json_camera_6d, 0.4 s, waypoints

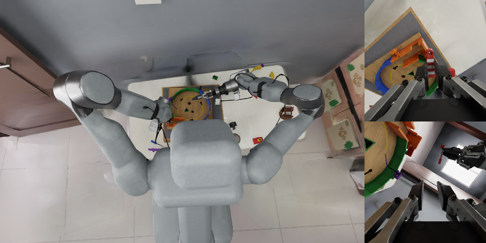R 67 -129 1134, -94 27 19, -14 22 -97, 26. L -97 -22 1124, 1 5 100, -88 -48 3, 11. Camera 1316, 0 -31 -95
{"right": {"position": [0.067, -0.129, 1.134], "rotation": [0.305, 0.938, 0.168, -0.137, 0.217, -0.966], "gripper": 0.026}, "left": {"position": [-0.097, -0.022, 1.124], "rotation": [-0.482, 0.875, -0.035, -0.876, -0.481, 0.032], "gripper": 0.011}}

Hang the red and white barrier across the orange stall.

{"right": {"position": [0.060, -0.128, 1.135], "rotation": [0.304, 0.937, 0.172, -0.135, 0.221, -0.966], "gripper": 0.026}, "left": {"position": [-0.014, -0.063, 1.135], "rotation": [-0.605, 0.782, 0.150, -0.791, -0.611, -0.005], "gripper": 0.000}}
